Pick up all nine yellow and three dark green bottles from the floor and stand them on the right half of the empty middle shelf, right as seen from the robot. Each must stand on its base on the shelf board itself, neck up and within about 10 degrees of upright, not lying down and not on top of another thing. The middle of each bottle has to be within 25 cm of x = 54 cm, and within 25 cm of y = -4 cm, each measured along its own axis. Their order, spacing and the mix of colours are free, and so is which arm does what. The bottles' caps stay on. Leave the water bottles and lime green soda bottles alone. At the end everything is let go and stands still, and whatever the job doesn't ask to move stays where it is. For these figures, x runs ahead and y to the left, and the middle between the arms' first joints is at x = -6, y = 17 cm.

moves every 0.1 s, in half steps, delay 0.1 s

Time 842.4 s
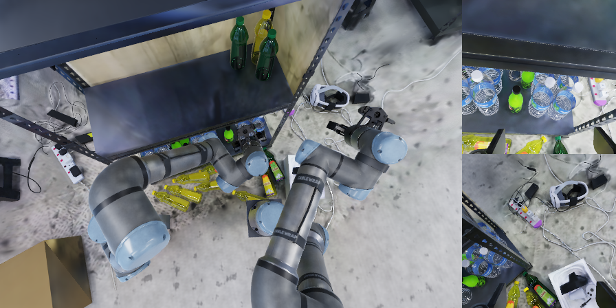C575 R607712327507587549591514462087 L522759337496581559592481533087

L523704402453464480500
L522706406453464480500
L522706408454464482500
L521706412454464482500
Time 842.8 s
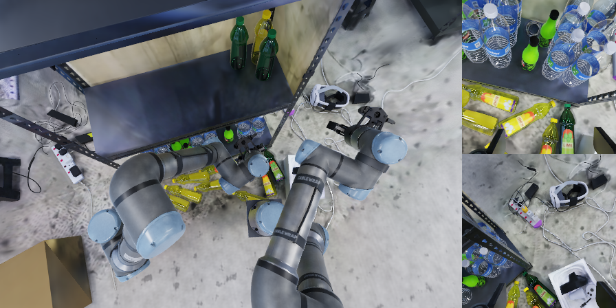C575 R607712327507587549591514462087 L525784325496591541585482550087

L520706416454464482500
L522708421455464480500
L521708422457464480500
L521708424457464480500
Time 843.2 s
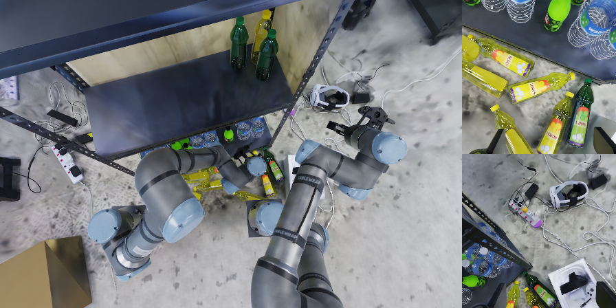C575 R607712327507587549591514462087 L527809315498598522575487565087

L519708424456462482500
L519708424456462482500
L519708426456462482500
L519708426456462482500
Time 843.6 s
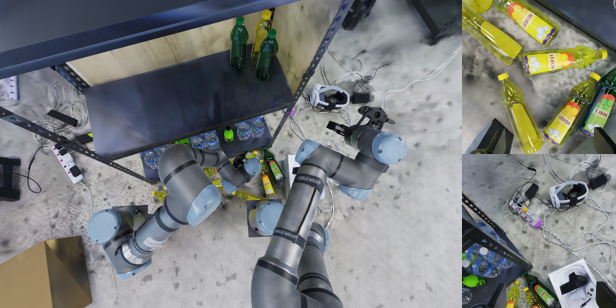C575 R607712327507587549591514462087 L529834305504600504563495577087

L519710426456462482500
L519708426456462482500
L518706428456462482500
L516692432460464483500
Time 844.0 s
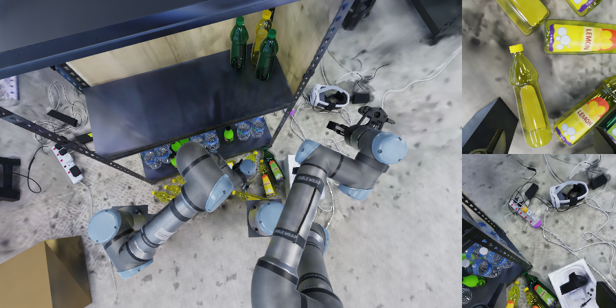C575 R607712327507587549591514462087 L532859296511598487550506586087

L515680438462468483500
L513652445468472484500
L510630453474476487500
L507590469481482491500
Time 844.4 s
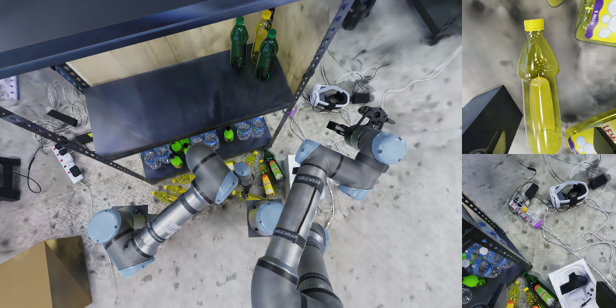C575 R607712327507587549591514462087 L533881288521594473539517591087

L505558481489488494500
L504532490492494497500
L503516496
L502508500
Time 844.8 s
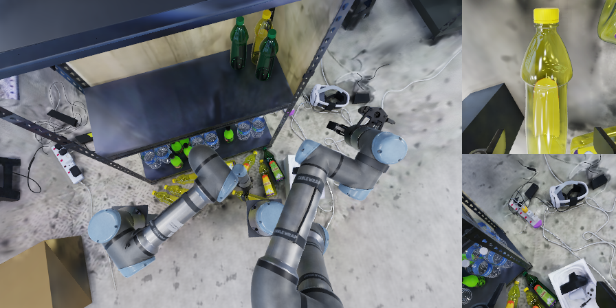C575 R607712327507587549591514462087 L534890285525592469534522591087

hold
hold
hold
hold
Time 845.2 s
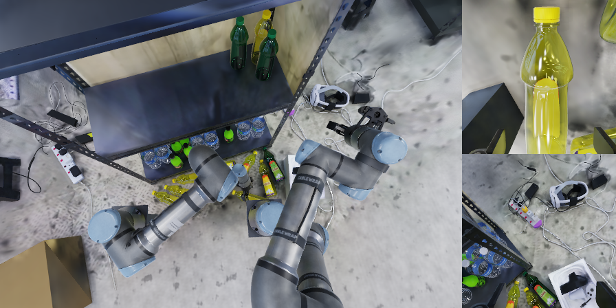C575 R607712327507587549591514462087 L534891285525591468534522591087

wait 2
L505514493
L510530488
L515544484
L520554479
L520556479502498500500
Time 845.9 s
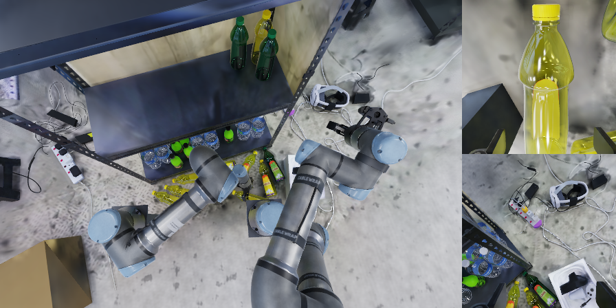C575 R607712327507587549591514462087 L535894285525591468534522591087

L520558479
L520556479
L518554479
L518552481
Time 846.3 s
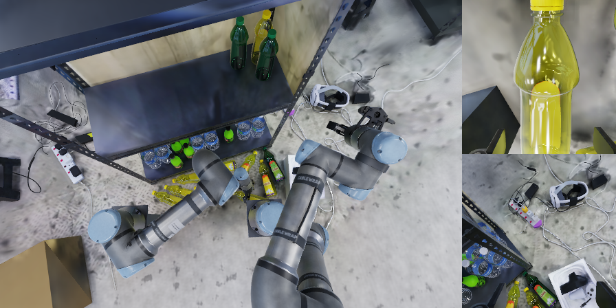C575 R607712327507587549591514462087 L537900282526591469533522592087

L516550480
L513548482
L513546482
L511544484
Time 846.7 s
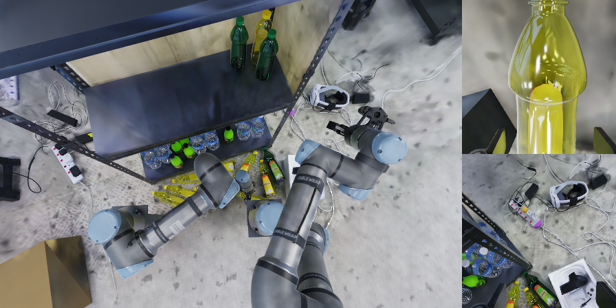C575 R607712327507587549591514462087 L539906280526592469533522592087

L511542484
L511538486
L509536485
L508532487
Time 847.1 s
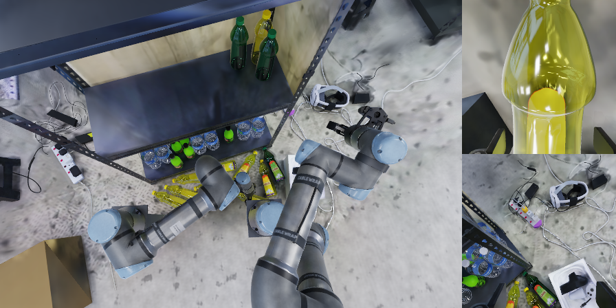C575 R607712327507587549591514462087 L541911279526592469533522592087

L508530487
L506522491
L503516492
L503510494500500502460
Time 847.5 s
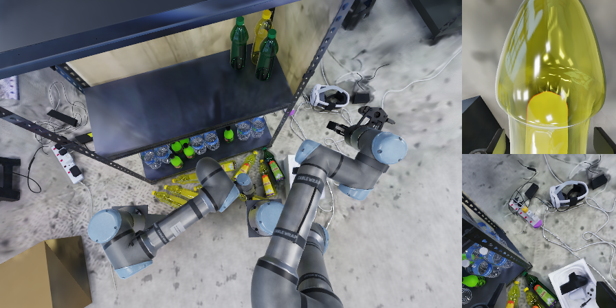C575 R607712327507587549591514462087 L542915277526592469533522592087

L501504496500500502460
L501502496500500502460
hold
L500500498500500500460
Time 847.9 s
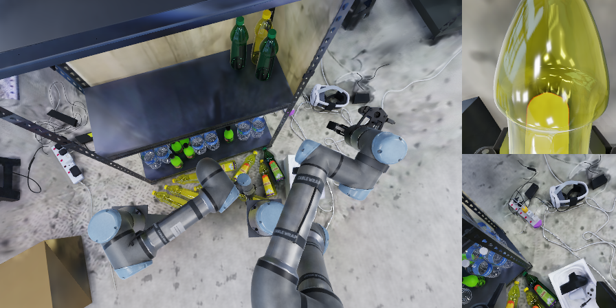C575 R607712327507587549591514462087 L542916277525592469533522592073

L500500500500500500460
L500500500500500500460
L500500500500500500460
hold
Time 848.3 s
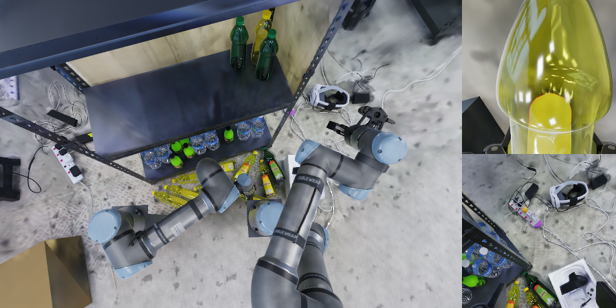C575 R607712327507587549591514462087 L542916277525592469533522592068

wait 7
L500482500
L500466502
L500434500
L504406501
L506374513504502499490
L504352525508504499490
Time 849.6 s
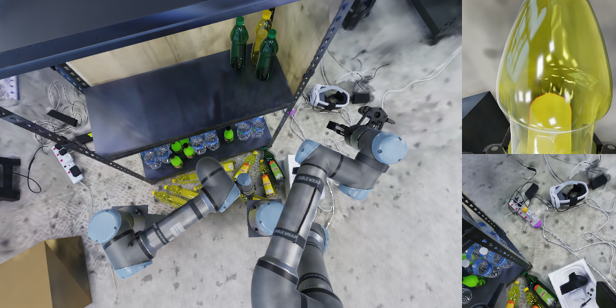C575 R607712327507587549591514462087 L541910276524592469533523592068

L499326542514510502490
L493306556520514503490
L483294564525518506490
L476286567531522507490
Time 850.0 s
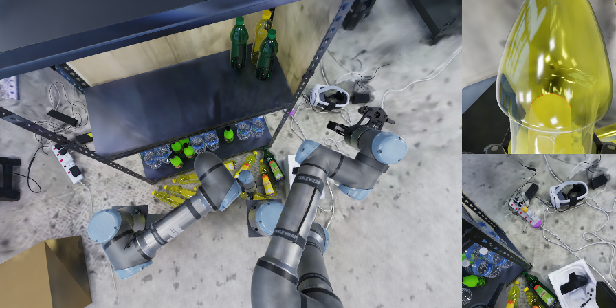C575 R607712327507587549591514462087 L541891280522593472536519592068

L468282566535524510490
L465280565537526510490
L459278562539528511490
L457278560539530511490
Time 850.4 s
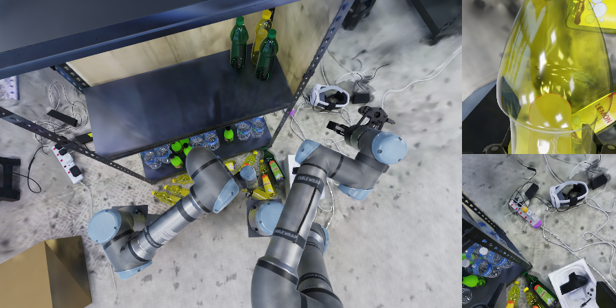C575 R607712327507587549591514462087 L537866288516597483544508590068

L454278557541532511490
L452278557541532511490
L450278556540534513490
L448278556540534513490
